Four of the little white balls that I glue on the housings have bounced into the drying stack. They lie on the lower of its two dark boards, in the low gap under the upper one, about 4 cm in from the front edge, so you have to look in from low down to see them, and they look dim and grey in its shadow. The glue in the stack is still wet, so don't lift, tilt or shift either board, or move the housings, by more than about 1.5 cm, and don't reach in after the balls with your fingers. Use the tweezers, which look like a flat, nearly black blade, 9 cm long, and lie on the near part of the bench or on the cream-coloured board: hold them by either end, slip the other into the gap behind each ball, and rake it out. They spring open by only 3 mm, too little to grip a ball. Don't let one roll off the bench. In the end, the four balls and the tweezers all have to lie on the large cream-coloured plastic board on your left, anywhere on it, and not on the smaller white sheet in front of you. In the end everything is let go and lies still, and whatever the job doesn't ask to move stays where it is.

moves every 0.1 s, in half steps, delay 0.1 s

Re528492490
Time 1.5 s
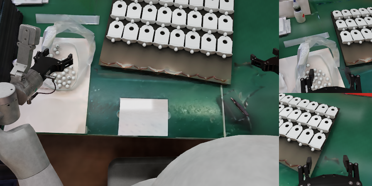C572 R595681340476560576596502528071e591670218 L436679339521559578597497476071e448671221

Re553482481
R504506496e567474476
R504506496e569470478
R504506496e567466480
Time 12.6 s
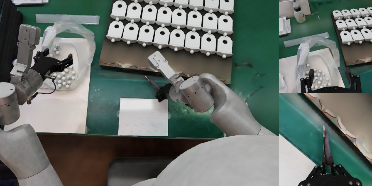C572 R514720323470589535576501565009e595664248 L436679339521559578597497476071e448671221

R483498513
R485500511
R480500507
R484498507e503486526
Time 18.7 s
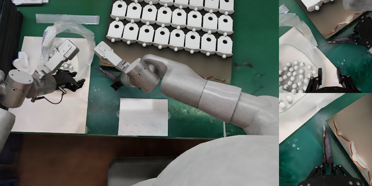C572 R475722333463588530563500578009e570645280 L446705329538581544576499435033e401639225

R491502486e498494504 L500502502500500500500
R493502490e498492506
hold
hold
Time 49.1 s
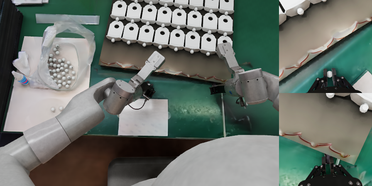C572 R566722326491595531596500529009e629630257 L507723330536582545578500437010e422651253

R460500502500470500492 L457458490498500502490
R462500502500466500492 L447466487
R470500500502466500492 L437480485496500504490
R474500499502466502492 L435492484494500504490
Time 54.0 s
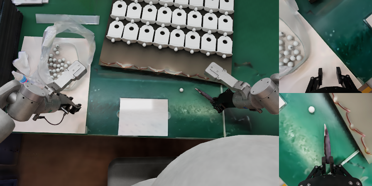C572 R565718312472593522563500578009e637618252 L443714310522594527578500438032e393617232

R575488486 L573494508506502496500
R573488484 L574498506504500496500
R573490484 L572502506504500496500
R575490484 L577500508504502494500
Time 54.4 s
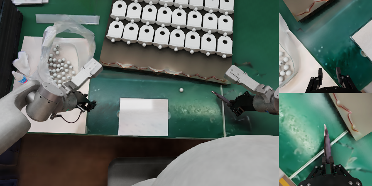C572 R579716308472593522563500578009e642611243 L457713312524592531578501438032e395622235

R571490486 L574500506504502496500
R567492488 L574500506504500496500
R540494494 L574500506504500494500
R518498497 L574500506504502496500
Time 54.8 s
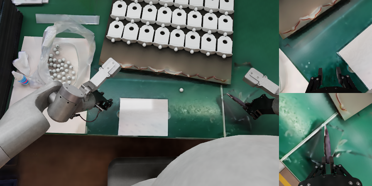C572 R590715306472593522563500578009e644606236 L469713314526591533578501438032e399629239

L572500506504502496500
L576498506504500496500
L572500506504500496500
L574500506504502494500
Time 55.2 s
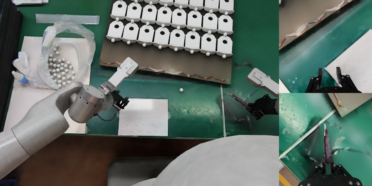C572 R592715306472593523563500577009e644606235 L485713316529589537578501438032e405638244

L570502506
L570502506502500496500
L572502506504500496500
L572502504504500496500
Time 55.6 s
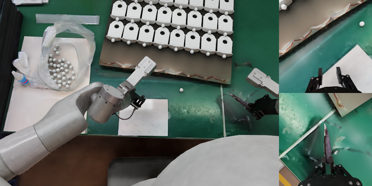C572 R593715306472593523563500577009e644606235 L497713317531587538578500437032e412645248

L574502504504500496500e544524530
L572502506e544520530
L571498510504502498500
L571498510506502496500
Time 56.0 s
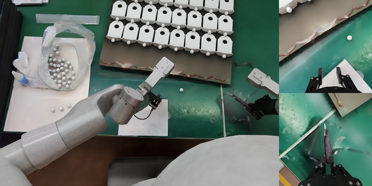C572 R593715306472593523563500577009e644606235 L513714319533585541578500438032e423651253

L569500510506500496500
L571500508
L569502510504500498500
L563506511504502498500
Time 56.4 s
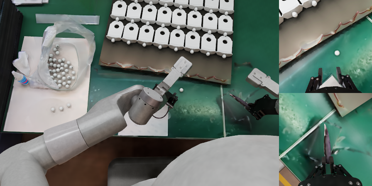C572 R593715306472593523563500577009e644606235 L527714320535583543578499438032e432656257

L538506508
L523514513
L515522517
L515522515
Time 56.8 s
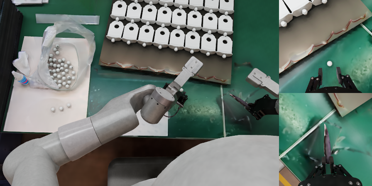C572 R593715306472593523563500577009e644606235 L534717322536582544578499437032e439657259

L513516513
L509512512
L507510510
L505510510
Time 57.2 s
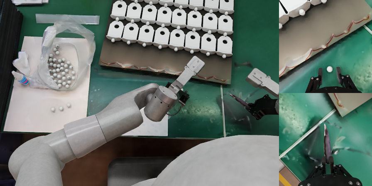C572 R593715306472593523563500577009e644606235 L536721324536582544578499437032e442658261

L504508508
L504508508
L506506508
L504506508
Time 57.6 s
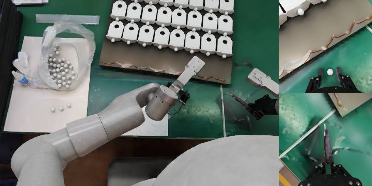C572 R593715306472593523563500577009e644606235 L537723325536582544578499437032e443658261

L502502506
hold
hold
hold
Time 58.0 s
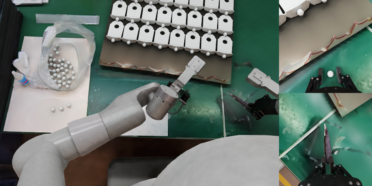C572 R593715306472593523563500577009e644606235 L537724326536582544578499437032e444658262

hold
L500502500502500500468
L500504500502500500468
L500504498500500498479
L500504498498500500490
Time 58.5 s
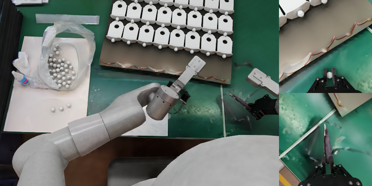C572 R593715306472593523563500577009e644606235 L538723327537581545578500437011e444657262

L484486497498498500490
L472468496498498500490
L456462494
L445466491498500502490
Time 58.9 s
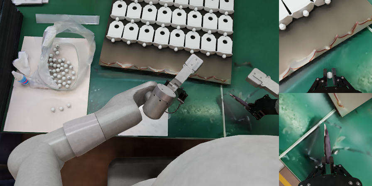C572 R593715306472593523563500577009e644606235 L534720326536582545578500437011e440657261

L435482490496500504490
L435490490496500502490
R478500499500498502492 L431500488494500502490
R456500496502496502492 L431502488494500504490
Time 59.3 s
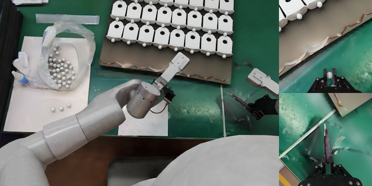C572 R592714306472593523563500578009e644606235 L522716324535584543578500437011e430653258

R436500494502494504492 L431500490494500504490
R429500492500494504492 L431500490494500502490
R427502492502494504492 L429500490496498504490
R425500492502494504492 L431498492496498504490
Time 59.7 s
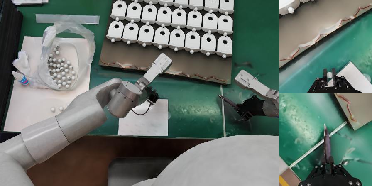C572 R582714305470593523561500579009e644608238 L510717322533586539578499437011e422649255

R425502490500494504492 L433498488494500502490
R425500492502494504492 L429500490494500504490
R427500492502494506492 L429498492496500504490
R427502490502494506492 L431498492496500504490
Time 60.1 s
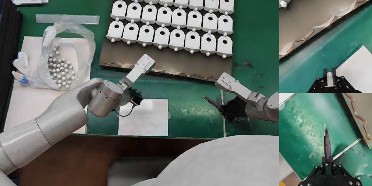C572 R567714304467591524558499582009e641613244 L494717320530588536578499437011e412643251

R427502492502494504492 L429498492496498504490
R425500488500494504492 L431498492496500504490
R425500490500494504492e479542523 L432498494496500504490
R425500490502494504492e477544521 L432498494496500504490
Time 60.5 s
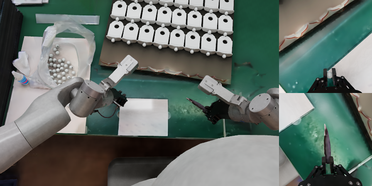C572 R553714303463590525555499584009e638618249 L481717318528590533578499437011e405636247

R425504486500494506492 L431498492496500504490
R425502486500494506492 L429498490496498504490
R427500492502494504492 L429500490496498504490
R427502490500494504492 L431500492496500504490
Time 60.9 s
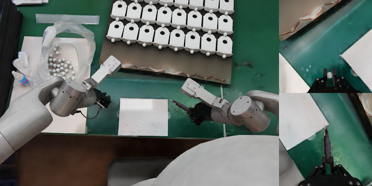C572 R539714301460588525552499586009e633625254 L467717316525592530578499437011e399629242

R427502492500494504492 L429502492496500504490
R428500494502494504492 L429504492496498504490
R433500492502496504492e465542516 L435510492
R443502491500496504492e468538510 L448514495498500504490
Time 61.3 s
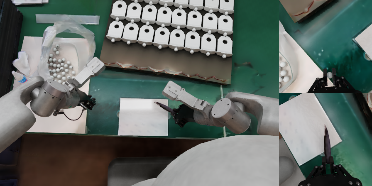C572 R525714300457587525549499587009e627632260 L454717314523593528578499437011e396623238

R453504491 L458514494
R474502495 L476508497
R478500497500498502492 L480508497
R480502499 L482508497
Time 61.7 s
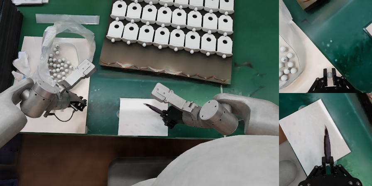C572 R518714299455586524547500588009e622637262 L447720313522594527578500437011e395621237

R478502497 L480510495
R482502497500498502492 L484510495
R484500497 L488510495
R486502499 L488508497
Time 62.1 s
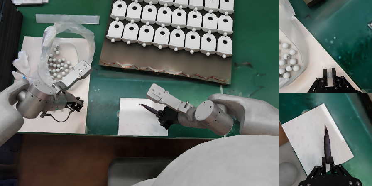C572 R514714299454585524546500589009e620639263 L444721313522594527578500437011e394620236

R486502499 L488506495
R488502499 L488506495
R490500499 L490508495
R494500498 L494506496
